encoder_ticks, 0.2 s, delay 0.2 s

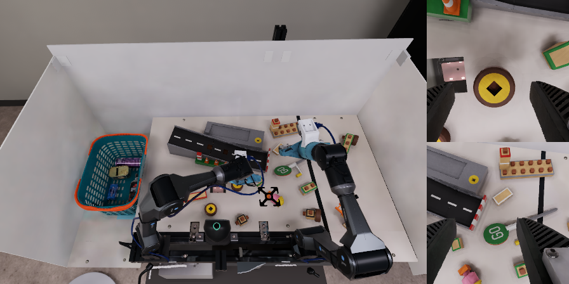R joints 7 59 -64 0 60 -1, 286 -246 253, 62 9 -78, 15 -99 1, 66. L joints -64 108 -84 14 64 -62, 227 -45 76, 26 -2 -97, -9 -100 0, 81. Camera -196 35 1006, 56 2 -83, 0 -100 -2
2125,2725,1315,2050,2733,2039,66,1325,3279,1090,2204,2775,1340,81

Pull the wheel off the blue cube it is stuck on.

2125,2725,1315,2050,2733,2039,67,1316,3287,1102,2210,2762,1325,81
